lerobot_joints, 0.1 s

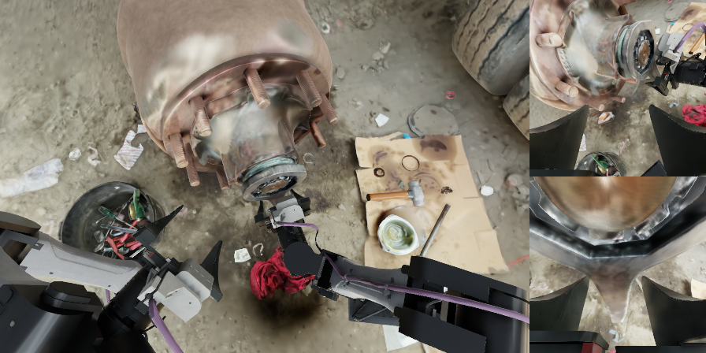R joints 75 99 27 65 51 1, 225 13 435, 92 39 -7, 40 -91 7, 75. L joints -110 52 66 -70 -73 -26, 103 132 633, 84 -48 -25, -54 -70 -47, 87. Camera 58 -1 1042, 33 7 -94, 9 -99 -4
{"right_j1.pos": 74.8, "right_j2.pos": 99.1, "right_j3.pos": 27.2, "right_j4.pos": 65.3, "right_j5.pos": 51.4, "right_j6.pos": 0.9, "right_grip.pos": 86, "left_j1.pos": -109.6, "left_j2.pos": 52.1, "left_j3.pos": 65.8, "left_j4.pos": -70.5, "left_j5.pos": -72.5, "left_j6.pos": -26.4, "left_grip.pos": 100}

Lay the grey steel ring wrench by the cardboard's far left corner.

{"right_j1.pos": 74.8, "right_j2.pos": 99.3, "right_j3.pos": 26.6, "right_j4.pos": 65.4, "right_j5.pos": 51.4, "right_j6.pos": 1.0, "right_grip.pos": 87, "left_j1.pos": -109.6, "left_j2.pos": 52.1, "left_j3.pos": 65.8, "left_j4.pos": -70.5, "left_j5.pos": -72.5, "left_j6.pos": -26.4, "left_grip.pos": 100}
